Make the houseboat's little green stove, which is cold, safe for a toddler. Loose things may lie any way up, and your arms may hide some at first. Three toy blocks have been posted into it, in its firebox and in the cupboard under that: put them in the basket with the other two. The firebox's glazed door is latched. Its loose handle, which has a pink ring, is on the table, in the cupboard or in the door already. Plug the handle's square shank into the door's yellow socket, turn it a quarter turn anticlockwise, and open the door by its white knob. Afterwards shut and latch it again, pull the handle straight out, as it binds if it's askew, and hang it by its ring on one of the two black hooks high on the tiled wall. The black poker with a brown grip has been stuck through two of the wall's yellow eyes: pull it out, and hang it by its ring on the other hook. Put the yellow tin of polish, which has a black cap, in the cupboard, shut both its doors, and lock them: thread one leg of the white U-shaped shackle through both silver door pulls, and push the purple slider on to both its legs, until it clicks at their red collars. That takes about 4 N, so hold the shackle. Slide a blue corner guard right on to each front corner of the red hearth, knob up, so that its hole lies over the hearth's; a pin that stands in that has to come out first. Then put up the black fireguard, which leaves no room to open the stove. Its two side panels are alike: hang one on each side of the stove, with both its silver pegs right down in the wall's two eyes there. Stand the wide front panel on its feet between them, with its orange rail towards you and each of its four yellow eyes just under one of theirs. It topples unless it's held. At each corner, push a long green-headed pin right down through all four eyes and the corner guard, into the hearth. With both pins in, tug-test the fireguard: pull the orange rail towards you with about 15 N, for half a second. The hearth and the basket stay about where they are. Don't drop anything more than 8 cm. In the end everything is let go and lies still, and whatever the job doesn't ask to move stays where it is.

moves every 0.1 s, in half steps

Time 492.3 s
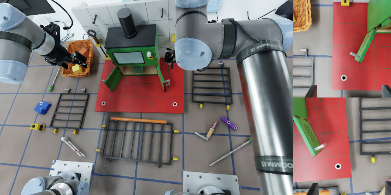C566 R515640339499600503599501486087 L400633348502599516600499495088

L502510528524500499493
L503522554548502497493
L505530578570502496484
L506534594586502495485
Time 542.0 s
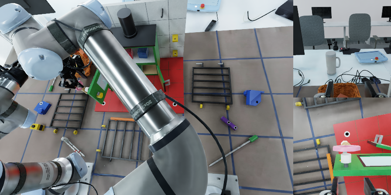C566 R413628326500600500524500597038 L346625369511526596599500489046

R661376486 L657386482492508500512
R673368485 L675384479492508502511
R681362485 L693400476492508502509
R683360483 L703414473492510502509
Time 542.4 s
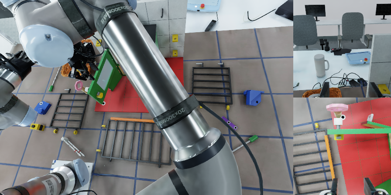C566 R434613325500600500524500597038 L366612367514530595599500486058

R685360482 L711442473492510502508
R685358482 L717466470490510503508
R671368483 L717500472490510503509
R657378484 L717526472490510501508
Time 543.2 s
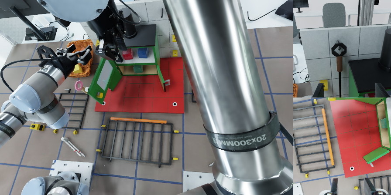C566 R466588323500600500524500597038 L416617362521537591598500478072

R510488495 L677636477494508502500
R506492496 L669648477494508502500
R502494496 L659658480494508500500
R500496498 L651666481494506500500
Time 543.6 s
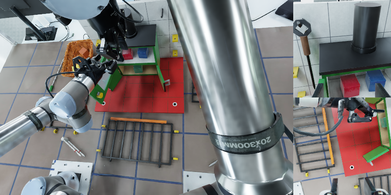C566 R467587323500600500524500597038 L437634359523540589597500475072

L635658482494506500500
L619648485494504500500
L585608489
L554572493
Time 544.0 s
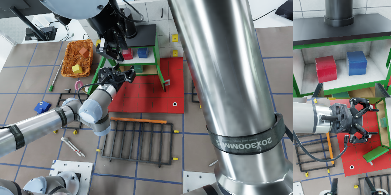C566 R467587322500600500524500597038 L451651358525542587596500473072

L530540494
L514520497
L508508498
L504504500
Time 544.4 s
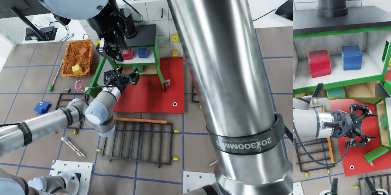C566 R467587322500600500524500597038 L454655357525543587596499473072

hold
hold
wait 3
R493518516516510501504 L474466502
R484536533532520502500 L450436503
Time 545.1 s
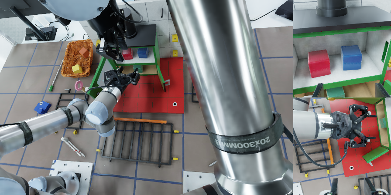C566 R467588323500600502525498597038 L453654357525543587596499473072

R475556550550530505508 L414394505
R470570560565540508508 L386364505
R464586568571546514510 L362348507
R462596570577550519509 L348340507
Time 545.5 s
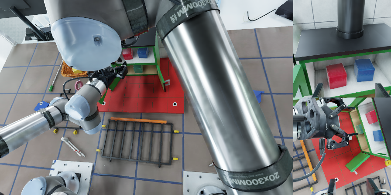C566 R463596331500597526539477589045 L441639359525542587596499473072

R462606572578552525510 L332346506
R462612570578552531510 L324352507
R462618568576552537509 L310368508
R464622566573550542508 L302380508
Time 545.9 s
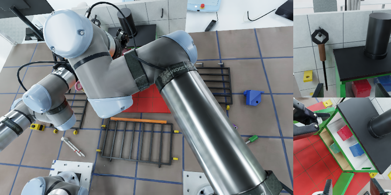C566 R458610341498583556560457567055 L420621360525543587596499473072

R466624564571546548509 L308404508
R466626562567544550508 L316426507
R468634560566542554505 L364450505
R468636558564540556500 L410468502
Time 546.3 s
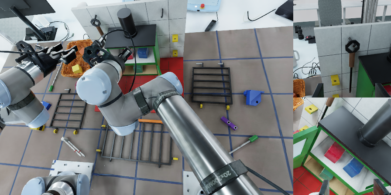C566 R453626349496563578580455540063 L399612362525543587596499473072

R470642558562538560500 L450482499
R470648558560536564500 L476492498
R469654556558534568500 L490496499
R469662556559532570500 L496498498
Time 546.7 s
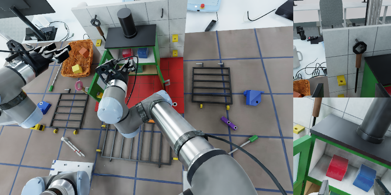C566 R449644358496540592594471517064 L394610362525542587596499473072

R473656552554528569500
R475650548550524565500
R482610533537516548500
R489574521524510533500
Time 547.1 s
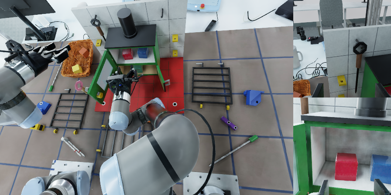C566 R446661364498519598600495503064 L394610361525542587596499473072

R495542510513506517500
R498520504507502510500
R498508502
hold
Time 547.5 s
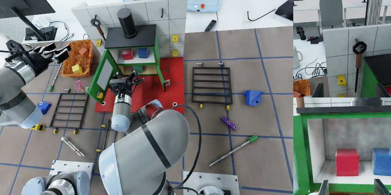C566 R445665364498515599600500502064 L394610361525543587596499473072

hold
hold
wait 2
R502502526
R501504554
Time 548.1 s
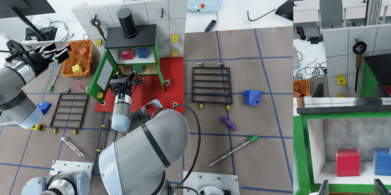C566 R445665365498515599600501502064 L394610361525543587596499473072

R502508588
R501514614
R501516614
R501516606
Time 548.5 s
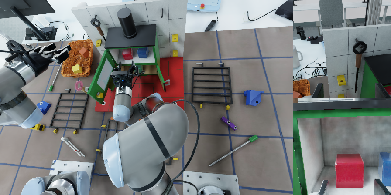C566 R445666377498515599600501502064 L394610361525543587596499473072

R502514590
R501514578
R502510556
R501508540
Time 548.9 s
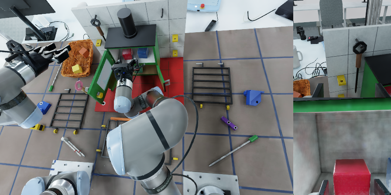C566 R445667387498515599600501502064 L394610361525543587596499473072

R501506524
R501504514
R502504508498498500460
R502504504498498500460
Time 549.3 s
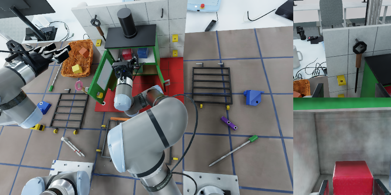C566 R445668389498515599600501502064 L394610361525543587596499473072

R502502504500498500460
hold
R502500502500500500460
R502500500500500500460
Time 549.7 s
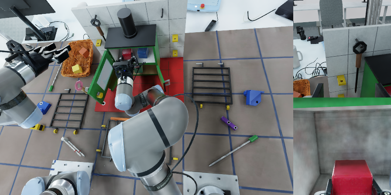C566 R445668389497515599600501503050 L394610361525543587596499473073

R500500500500500498460
R500500500500500498460
hold
hold
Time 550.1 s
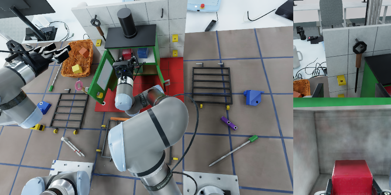C566 R445668389497515599600500503050 L394610361525543587596499473073

R499492490 L510504493477504487500
R499484482 L519510487452506477500
R497482452 L527512480430508464500
R493478426 L533514476413510457500
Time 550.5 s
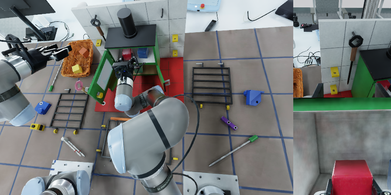C566 R445667387497515599600500503050 L396611361531554578595487471073

R492480404 L536514470405510452495
R491482390 L538514468401510450495
R491484382 L538514468399510450494
R490486376 L540512467399510450490
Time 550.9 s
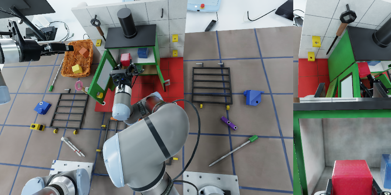C566 R444665375497515599600500503050 L400614357547573550588458478068

R486466373491488517490 L540510467399510448500
R482444371482476531490 L540510467399510448500
R478412377471466546490 L538508468399510448500
R475388381461460555490 L538508470399510448500
